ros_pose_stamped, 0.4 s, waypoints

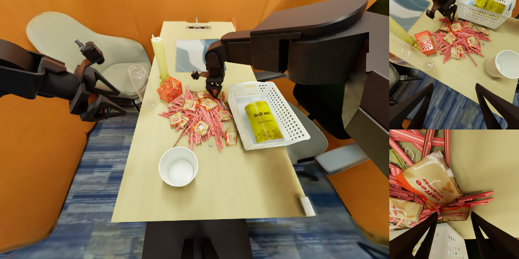R 676 -96 27, -10 -20 -97, 96 -28 -4, 64. L 464 226 187, 29 -55 -79, -88 -47 1, 81. Base. Camera 221 24 443, 51 -2 -86, -2 -100 1
right_pose: {position: {x: 0.6762, y: -0.0961, z: 0.0267}, orientation: {x: 0.795, y: 0.596, z: -0.102, w: 0.051}}
right_gripper: {position: 0.0640}
left_pose: {position: {x: 0.4636, y: 0.2263, z: 0.1868}, orientation: {x: 0.811, y: -0.485, z: 0.279, w: 0.170}}
left_gripper: {position: 0.0815}
base: {forward: 0.0000, left: 0.0000, turn_left: 0.000}

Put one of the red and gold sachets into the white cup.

right_pose: {position: {x: 0.6766, y: -0.0973, z: 0.0233}, orientation: {x: 0.795, y: 0.596, z: -0.102, w: 0.051}}
right_gripper: {position: 0.0634}
left_pose: {position: {x: 0.4636, y: 0.2261, z: 0.1869}, orientation: {x: 0.811, y: -0.485, z: 0.279, w: 0.170}}
left_gripper: {position: 0.0816}
